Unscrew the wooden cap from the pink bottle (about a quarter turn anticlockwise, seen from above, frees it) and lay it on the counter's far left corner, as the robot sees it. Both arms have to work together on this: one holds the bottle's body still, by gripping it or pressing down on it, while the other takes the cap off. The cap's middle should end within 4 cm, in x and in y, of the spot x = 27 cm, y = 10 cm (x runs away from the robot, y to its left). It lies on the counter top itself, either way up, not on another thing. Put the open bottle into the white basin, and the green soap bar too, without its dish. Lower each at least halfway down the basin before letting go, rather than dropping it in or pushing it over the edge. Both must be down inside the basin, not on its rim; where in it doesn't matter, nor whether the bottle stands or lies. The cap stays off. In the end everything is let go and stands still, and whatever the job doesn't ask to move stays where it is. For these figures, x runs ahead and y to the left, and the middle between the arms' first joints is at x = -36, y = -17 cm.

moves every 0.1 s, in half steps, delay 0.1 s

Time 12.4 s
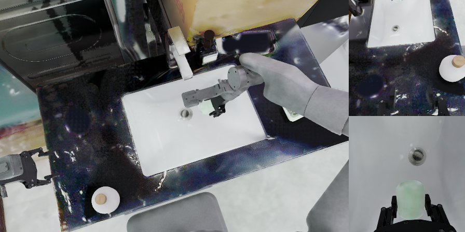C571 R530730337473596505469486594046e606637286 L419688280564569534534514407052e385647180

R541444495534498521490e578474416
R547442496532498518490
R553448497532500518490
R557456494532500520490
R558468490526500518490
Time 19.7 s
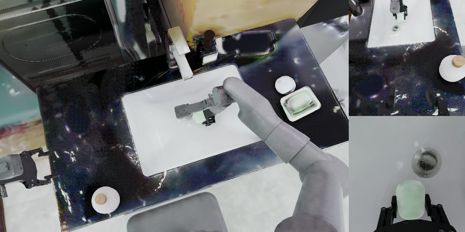C571 R527764339480598505472489595046e592684276 L419688280564569534534514407052e385647180

R507510507
R501510506496502497490
R498514500
R498508500498500500517
R500502500498500500517e501492508
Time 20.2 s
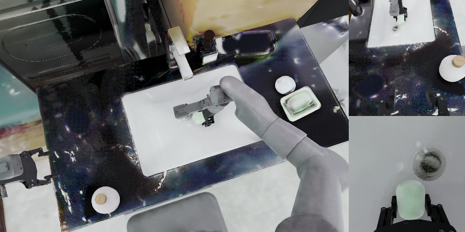C571 R526767339481598502472493596047e590682279 L419688280564569534534514407052e385647180

R500500500500502500514e503490506
R503500504
hold
hold
hold
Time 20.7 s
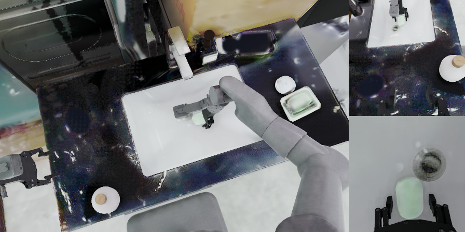C571 R526768339482598502473493596062e591681280 L419688280564569534534514407052e385647180

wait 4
R500482500 L507504495497504506500
R500464500 L516508488494510511500
R498442500500498502500 L531512482491518519500
R494428497499498506500 L537516477491522525500
R496454501e518466513 L524504487496514516500
R492456497497500506500e518464513 L518502488496514514500
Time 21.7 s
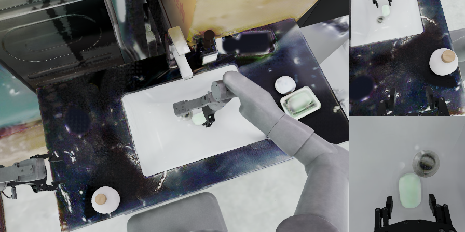C571 R525757338479598501472493596062e594678281 L424691276557579522521512403052e384645184

R489440488495498507500 L523510481493520519500
R487444494499498510500 L520506485496518518500
R485448490496498512500 L520502489498522516500
R483442479494496513500e522468505 L522504485498526516500
R484450486496496512500e519464507 L517502490498522512500
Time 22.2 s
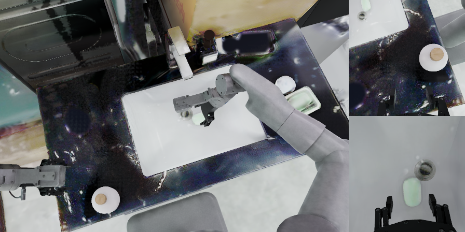C571 R521744334470595495471496596062e599672282 L428694272548587510504509400052e383637188

R487448490499498510506 L517502490498524512500
R478440481496496514506 L520506487498528512500
R482452483496496512500 L516504488499522510500
R479456479494498513500 L514504488497522508500
R470450468492496517500e516474500 L518504486497530508500
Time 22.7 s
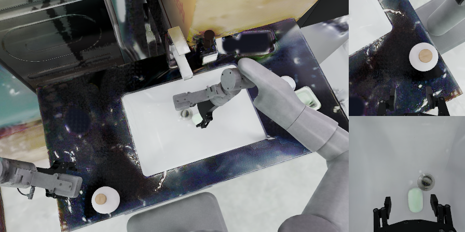C571 R516731329460591490469497595068e603666282 L433695269541591499483507402052e383629195

R475462474494496513500e514470504 L513502492499524508500
R477466477496496514500 L511504491499522508500
R462462465494496517500 L514506488499528508500
R470472470494498513500 L513504490499524506500
R468478465494498515500 L512504489499524504500
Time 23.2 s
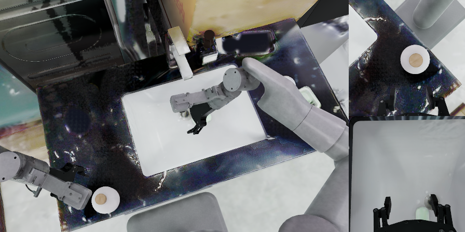C571 R508722320448583483467498594068e605663281 L436696267534593490461504408052e384622202

R460478456491496519500e507498495 L514504488497530504500e512464530
R467484461492496515500e504494499 L512504489497524506500e514464528
R469488463494496513500 L507502493499524506500
R458486456493496519500 L510502489499530504500
R463492459494496515500 L509504491500524502500
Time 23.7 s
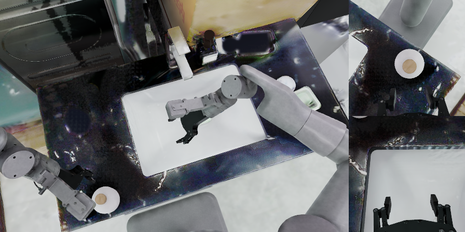C571 R498717310436573476464500593068e606664280 L439696264528594482441502420052e387616208

R463496457492496515500 L511504491500524502500e515472524
R452492451491494519500 L513504490497530504500e520464531
R461496458492496515500 L507502491497524504500
R461494456492496515500 L507502493500524502500
R454492451491496519500 L509504491500528502500
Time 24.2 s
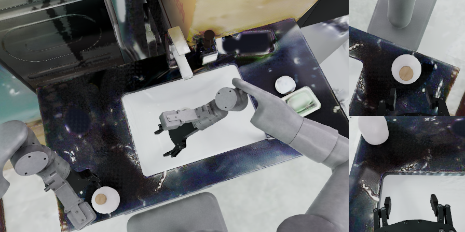C571 R488715300427562469462501592068e605669278 L441697262521595476424500435052e390611214

R461494456492496515500 L509502493498524502500e519474525
R461496456492496515500 L509502491498524502500e523470525
R452492451491496519500 L507502493500528502500
R461494456492496515500 L507502493500524500500
R462494454492496515500 L509502493498524500500
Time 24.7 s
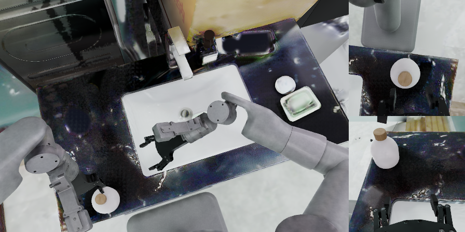C571 R479713290421549464459501591068e603674277 L443697261515595471412500453052e394607219

R454494449491496519500 L509502491498530500500e525474526
R462496452492494515500 L507502493498524500500e527470522
R465496457492496513500e478536485 L503500494500522502500
R463494463494498515500e476538483 L505502495500524502500
R465496463492496513500 L509502495500522500500
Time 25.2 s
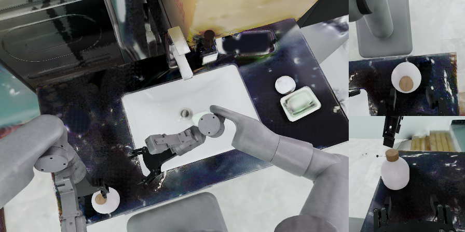C571 R468711278416534458456500590068e598681274 L445698259508594468403500475052e398602224

R475498474495498509500 L507502495498516500500e518482513
R481498479497498508500 L505502495498512500500e521478511
R483500479497498506500 L498500498500510502500
R484500484497498506500 L500500498500510500500
R488502486497500506500 L503500496500508500500
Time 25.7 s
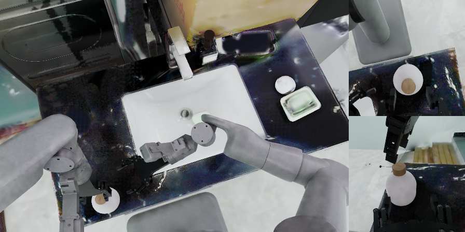C571 R462710272414526455454500589068e594686272 L446698259504594466401500487052e401600227

R489502490 L504502497500508500500
R491502489497498504500 L504502497498508500500e511490508
R489500488 L504502497498508500500e513488508
R489502488497498504500 L498500500500506502500
R493500493
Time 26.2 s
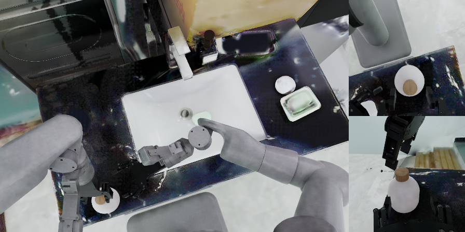C571 R460710269414522454453501588068e592688272 L447698258503594466400500493052e403599228

R496502497
hold
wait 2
R482506483 L502520502
R466508469 L501536504
R475502472 L504526501
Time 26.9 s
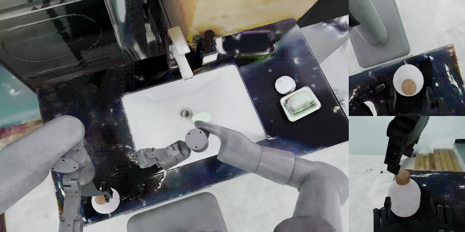C571 R457711267414521454453500588068e590690271 L446700259501594466400499495052e403599229

R479502477 L504518501
R475506478 L504520503
R475506476 L504520501
R480504483 L504516501
R484504488 L504512501
